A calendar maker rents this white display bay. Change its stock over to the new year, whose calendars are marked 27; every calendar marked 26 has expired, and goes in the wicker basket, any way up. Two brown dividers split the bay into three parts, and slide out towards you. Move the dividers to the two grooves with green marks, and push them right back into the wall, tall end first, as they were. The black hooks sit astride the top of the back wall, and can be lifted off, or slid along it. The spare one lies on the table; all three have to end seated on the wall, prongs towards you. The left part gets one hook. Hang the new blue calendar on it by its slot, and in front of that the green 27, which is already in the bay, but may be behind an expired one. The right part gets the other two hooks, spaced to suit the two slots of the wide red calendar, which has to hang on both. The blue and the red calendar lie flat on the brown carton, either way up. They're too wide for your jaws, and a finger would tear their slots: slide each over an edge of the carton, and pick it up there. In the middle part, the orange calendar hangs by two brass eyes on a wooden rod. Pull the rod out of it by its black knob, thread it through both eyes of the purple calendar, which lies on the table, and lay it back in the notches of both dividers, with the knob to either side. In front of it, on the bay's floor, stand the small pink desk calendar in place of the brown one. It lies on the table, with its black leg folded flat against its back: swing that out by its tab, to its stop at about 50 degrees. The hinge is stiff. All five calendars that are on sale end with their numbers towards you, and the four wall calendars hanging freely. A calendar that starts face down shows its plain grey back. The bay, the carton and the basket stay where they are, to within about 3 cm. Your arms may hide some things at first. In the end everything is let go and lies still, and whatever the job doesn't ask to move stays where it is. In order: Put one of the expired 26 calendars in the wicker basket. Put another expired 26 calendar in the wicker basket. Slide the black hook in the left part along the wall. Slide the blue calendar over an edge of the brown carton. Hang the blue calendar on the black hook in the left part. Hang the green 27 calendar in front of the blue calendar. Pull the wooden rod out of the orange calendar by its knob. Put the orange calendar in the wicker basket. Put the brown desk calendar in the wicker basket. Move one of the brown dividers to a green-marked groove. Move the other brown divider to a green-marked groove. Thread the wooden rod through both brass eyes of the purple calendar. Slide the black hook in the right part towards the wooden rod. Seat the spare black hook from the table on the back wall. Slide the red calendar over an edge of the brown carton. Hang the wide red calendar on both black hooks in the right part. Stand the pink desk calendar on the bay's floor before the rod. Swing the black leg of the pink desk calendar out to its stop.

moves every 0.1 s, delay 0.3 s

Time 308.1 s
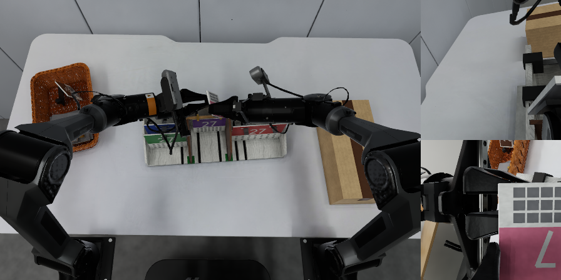C568 R505666337408535519540586531071 L501666344591529529523524406012

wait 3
L498501500499497499490
L497502499497495498490
L495503498495490496490
L494504498494486495490
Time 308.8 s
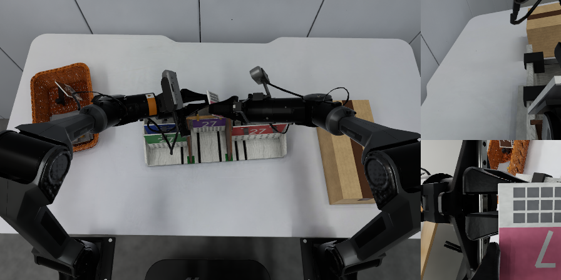C568 R505666337408535519540586531071 L501666344591529530524524406012

L494504497493484494490
L494504497492483493490
L494504496492483493490
L494504496492483493490
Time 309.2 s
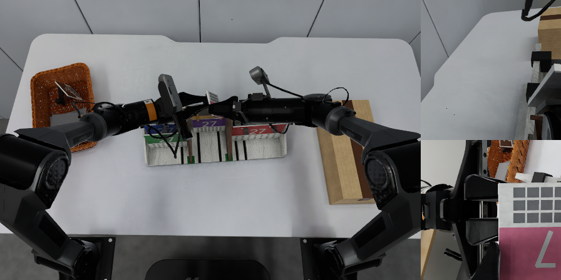C568 R505666337408535519540586531071 L499667344587527541538516409012

L495504496492483493490
L495504495493483493490
L496504495493483493490
L496503495493484493490
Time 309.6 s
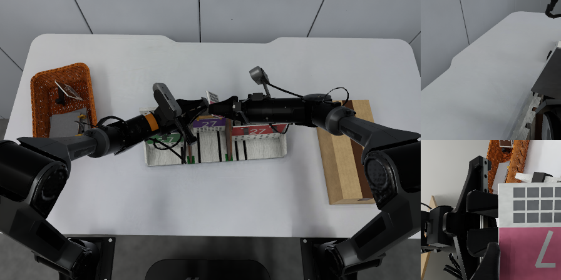C568 R505666337408535519540587530071 L497669342579526556556505418012

L496503494493484493490
L497503494493484493490
L497503494493483493490
L497503493493483493490
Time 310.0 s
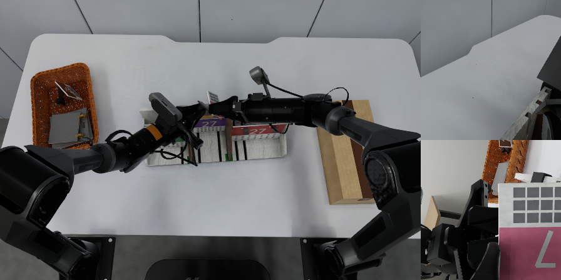C568 R505666337409536519540587530071 L496670340569526568572493431012

L498502494494486494490
L499501496496490495490
L499500498498494497490
L499500499499497498490
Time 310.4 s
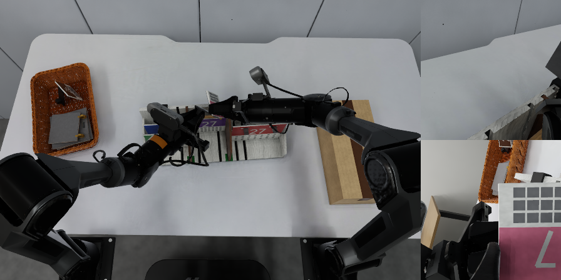C568 R505666337409536519540587530071 L495671338556528578583482447012

hold
hold
hold
hold
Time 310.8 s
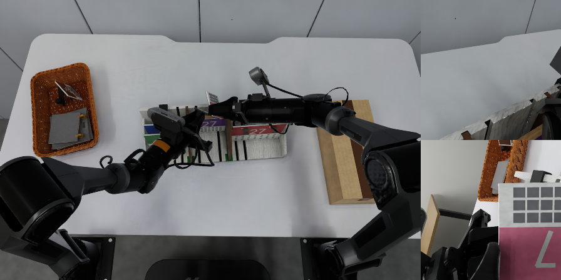C568 R505667337409536519540586530071 L495672337552529580585481451012

hold
L500499500500500498518
L500499500500500498518
L500498500501500499513
R502501503 L501497501
R502502503 L501497501
